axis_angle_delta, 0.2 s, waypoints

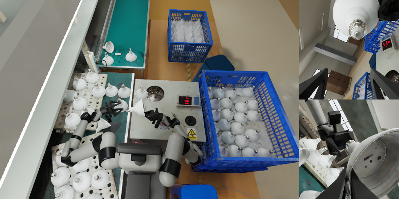R 332 11 308, -1 96 28, 47 -24 85, 5. L 369 173 331, 31 -94 12, -29 -22 -93, 59. Camera -165 -33 1354, 51 1 -86, 5 -100 2

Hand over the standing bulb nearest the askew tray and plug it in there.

right position: -0.6 -0.3 -0.2; rotation: -0.89 -0.30 -0.34 0.8; gripper: 0.0
left position: 0.0 0.1 0.1; rotation: 0.45 0.87 0.19 0.3; gripper: 6.0
